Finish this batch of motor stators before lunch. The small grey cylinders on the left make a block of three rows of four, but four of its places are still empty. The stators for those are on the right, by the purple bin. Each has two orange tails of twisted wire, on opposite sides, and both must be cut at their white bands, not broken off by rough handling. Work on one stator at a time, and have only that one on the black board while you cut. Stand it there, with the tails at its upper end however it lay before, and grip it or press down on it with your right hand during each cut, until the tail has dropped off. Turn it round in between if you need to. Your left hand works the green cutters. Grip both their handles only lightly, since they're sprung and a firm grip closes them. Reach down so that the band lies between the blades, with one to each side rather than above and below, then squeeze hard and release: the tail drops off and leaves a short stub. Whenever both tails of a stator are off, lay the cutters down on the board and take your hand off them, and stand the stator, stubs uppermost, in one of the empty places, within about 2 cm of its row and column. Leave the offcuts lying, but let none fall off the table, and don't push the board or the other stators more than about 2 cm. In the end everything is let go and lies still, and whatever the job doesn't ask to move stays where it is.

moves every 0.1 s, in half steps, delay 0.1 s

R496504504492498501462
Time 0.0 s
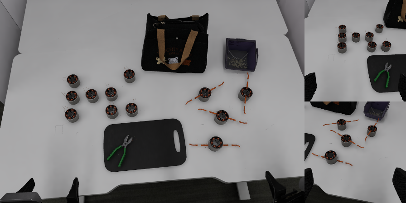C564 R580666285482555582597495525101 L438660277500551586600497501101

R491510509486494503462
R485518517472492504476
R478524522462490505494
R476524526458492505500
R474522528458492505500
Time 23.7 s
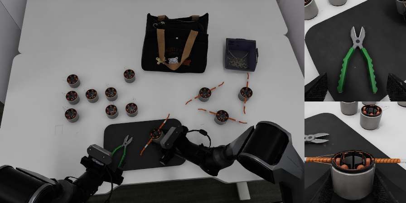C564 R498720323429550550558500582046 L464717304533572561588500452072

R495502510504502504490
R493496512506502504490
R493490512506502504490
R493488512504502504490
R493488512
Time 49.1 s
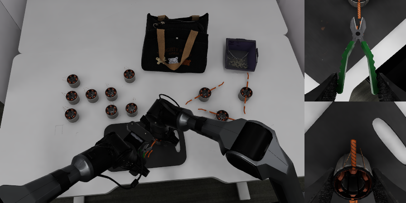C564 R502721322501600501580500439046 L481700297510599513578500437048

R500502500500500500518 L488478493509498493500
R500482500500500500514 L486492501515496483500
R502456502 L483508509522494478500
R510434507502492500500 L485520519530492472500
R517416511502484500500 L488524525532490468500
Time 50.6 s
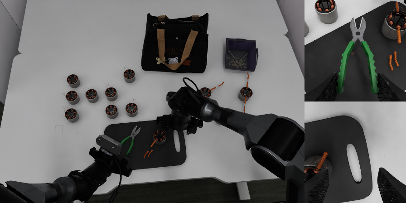C564 R519713326501600498600498495061 L471713310536570562587499451048

R535480521504470502500 L489534509508496499500
R535480521506468502500 L490538505506498500500
R529480518506476500500 L490528501
R523480518506480500500 L492520499
R523480518504482502500 L494516496
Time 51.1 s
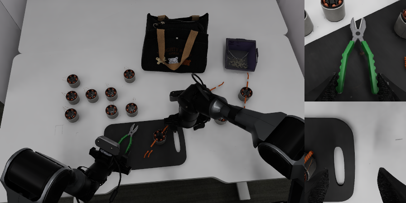C564 R523713328501600499599499511061 L470718312535568565588500453048

R525480518504480502500 L494516494
R525480518504480502500 L495516492
R523480518506482500500 L495514492
R523482518506482500500 L495514492
R517482515506488502500 L494512494
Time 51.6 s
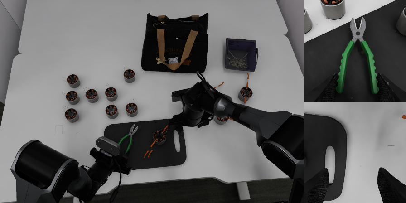C564 R527713329501600499597499523061 L470720312535567565588500453048

R513480515504492502500 L494508494
R509480513504496502500 L495506492
R507480513 L493506491
R505480512 L495506492
R505480510 L494506494
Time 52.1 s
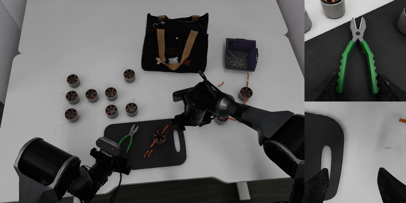C564 R528713330501600499596500526061 L470721313535567566588500453048

R505482508 L496504494
R504488506 L496502496500498502522
R502494504 L498502496500500500522
R500496504 L498502498500500500511
hold
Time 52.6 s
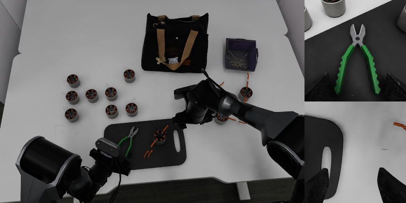C564 R529711331499600501596501527061 L470721312535567566588501453069

hold
hold
hold
hold
hold
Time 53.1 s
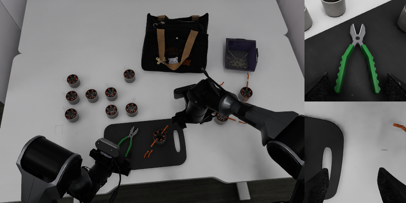C564 R528711331499600501596501527061 L470721312535567566588501453070

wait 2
R518502505502484498500
R535504511502466498500
R551506516502454498500 L506482502
R557510514500450498500 L510462503498502500500
R553512516502452498500 L531448510494506498493
R549512516502454498500 L551444516490510497493
